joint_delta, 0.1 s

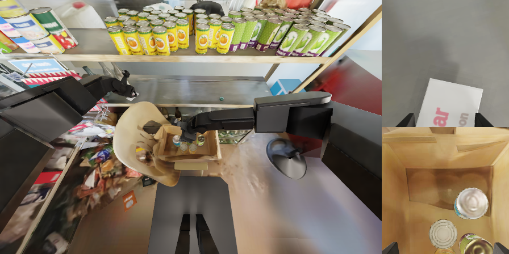R joints -58 18 104 -86 -56 6 31, 464 73 -276, 5 57 -82, 100 -8 1, 66. L joints 59 -33 -70 24 66 -24 -36, 741 403 -257, 47 -13 -87, -27 -96 0, 41. Torso joints 66. Base. Camera 217 25 244, 49 0 -87, 1 -100 1

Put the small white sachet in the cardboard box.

R500500500500500500500501 L500500500504500500500495
